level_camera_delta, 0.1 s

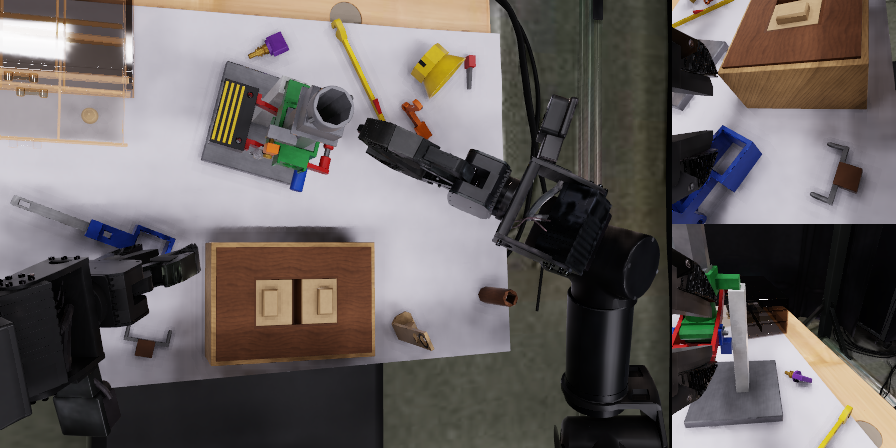R 259 680 130, -77 46 44, 46 88 -12, 27. L 34 773 -7, 49 83 27, -86 51 -1, 32. Camera 876, 30 95 4, 95 -30 0

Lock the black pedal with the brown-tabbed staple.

R500500500500500500499 L495505478498509517500
